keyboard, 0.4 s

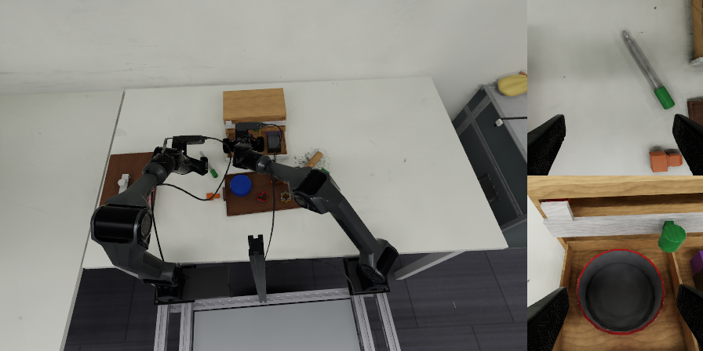R -86 897 651, -5 67 74, 100 1 6, 95. L -266 854 512, -1 92 40, 100 0 3, 96. Camera 954, -1 87 49, 100 1 0

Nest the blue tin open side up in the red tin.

R> d9 r41 s13 k8 e2 j12 L> d56 f9 s18 e10
